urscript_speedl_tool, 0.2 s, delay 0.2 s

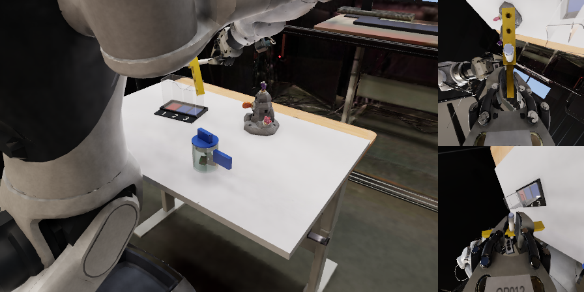R -12 295 952, -46 64 61, 26 76 -60, 12. L -87 271 945, 85 53 1, -33 51 80, 14. Camera 490, 0 53 85, 100 0 0

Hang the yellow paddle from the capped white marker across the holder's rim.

speedl(in_tool([0.001, 0.001, 0.001, 0.00, 0.00, 0.00]), a=5) # right
rq_move(255) # right
speedl(in_tool([0.000, 0.000, 0.000, 0.00, 0.00, 0.00]), a=5) # left
rq_move(255) # left
